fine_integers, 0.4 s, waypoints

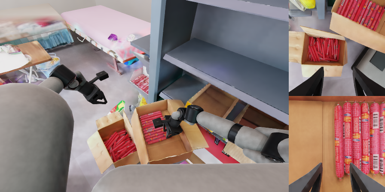R 446 -62 524, -13 28 -95, 97 22 -7, 40. L 530 257 707, 16 -46 -87, -79 -59 17, 42. Base. Camera 64 58 1217, 69 0 -72, -1 -100 0
44588,-6160,52434,-17966,-22127,-2023,4008,52989,25741,70651,24733,-11661,5019,4247,0,0,0

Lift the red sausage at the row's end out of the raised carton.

43637,-6742,49356,-17636,-22391,-1470,3975,52983,25700,70672,24721,-11663,5021,4244,-20,12,-1
